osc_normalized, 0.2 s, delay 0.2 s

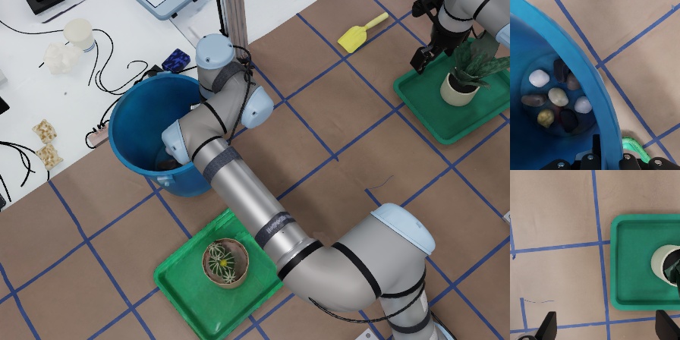R 505 -239 327, 2 -1 -100, -9 -100 1, 88. L 728 266 278, 6 7 -100, -58 -81 -9, 12. Camera 158 520 1454, 32 -20 -93, -61 -79 -4

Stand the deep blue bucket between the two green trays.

[0.000, 0.000, 0.000, 0.000, 0.000, 0.000, -1.00, -0.040, -0.065, 0.000, 0.007, 0.000, -0.052, 1.00]
